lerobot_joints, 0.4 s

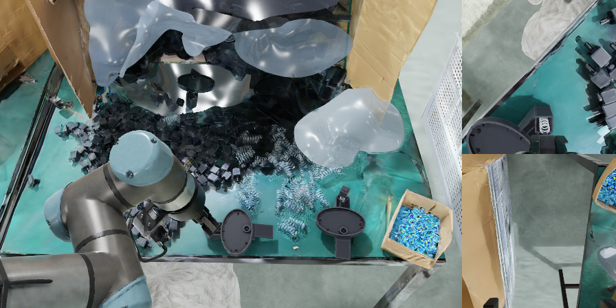R joints 44 -127 111 -96 -71 -41, 372 -542 411, 47 -1 -88, 2 100 0, 88. L joints 27 -83 126 -147 -86 -16, 360 102 87, 17 -18 -97, 72 69 0, 16. Camera -1 -4 842, 56 7 -82, 4 -100 -5
{"right_j1.pos": 44.4, "right_j2.pos": -126.7, "right_j3.pos": 111.2, "right_j4.pos": -95.6, "right_j5.pos": -71.2, "right_j6.pos": -40.7, "right_grip.pos": 100, "left_j1.pos": 26.9, "left_j2.pos": -83.5, "left_j3.pos": 126.4, "left_j4.pos": -146.9, "left_j5.pos": -86.3, "left_j6.pos": -15.9, "left_grip.pos": 18}

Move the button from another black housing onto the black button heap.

{"right_j1.pos": 44.4, "right_j2.pos": -126.7, "right_j3.pos": 111.2, "right_j4.pos": -95.6, "right_j5.pos": -71.2, "right_j6.pos": -40.7, "right_grip.pos": 100, "left_j1.pos": 27.8, "left_j2.pos": -83.5, "left_j3.pos": 126.2, "left_j4.pos": -147.1, "left_j5.pos": -86.5, "left_j6.pos": -14.8, "left_grip.pos": 0}
